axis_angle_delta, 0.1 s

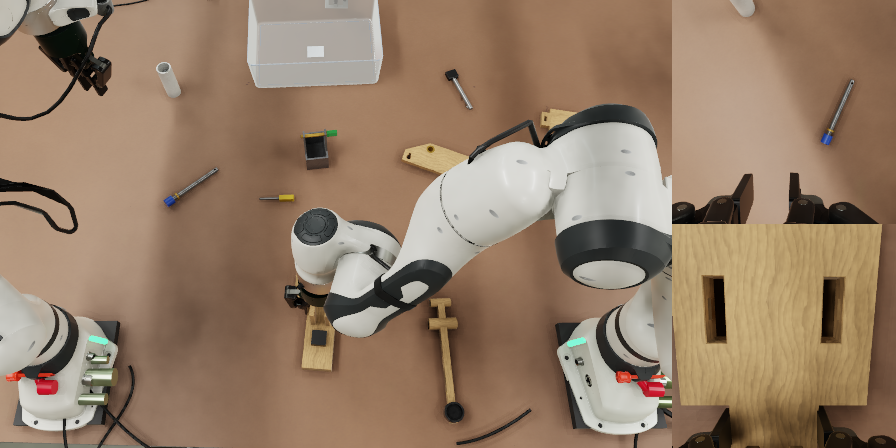R 90 28 19, -7 -1 -100, -4 -100 1, 61. L 426 446 332, 0 -1 -100, -42 -91 0, 30. Camera -239 -15 1154, 42 1 -91, 0 -100 -1

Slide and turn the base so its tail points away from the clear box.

right position: 0.0 -1.2 0.0; rotation: 0.00 0.00 1.00 3.9; gripper: 2.1
left position: 0.0 0.0 0.0; rotation: -0.75 0.37 0.55 0.1; gripper: 3.0
